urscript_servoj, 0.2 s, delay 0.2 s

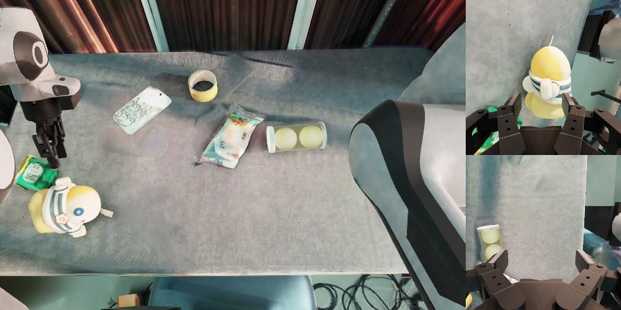R joints 0 -42 -1 -153 -1 112 44, 331 -256 326, 1 0 -100, -100 -1 -1, 85. L joints 11 22 9 -114 7 98 46, 402 429 150, -62 -4 -78, -75 -25 61, 53. Camera 110 -21 871, 40 4 -92, 4 -100 -2
servoj([-0.0024, -0.7256, -0.0164, -2.6702, -0.0112, 1.9597, 0.7689]) # right
rq_move(0) # right
servoj([0.1843, 0.3792, 0.1538, -1.9833, 0.1225, 1.7029, 0.8102]) # left
rq_move(97) # left

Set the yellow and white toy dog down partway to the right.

servoj([0.1936, 0.3522, 0.1579, -2.1530, 0.1375, 1.8722, 0.8041]) # left
rq_move(98) # left
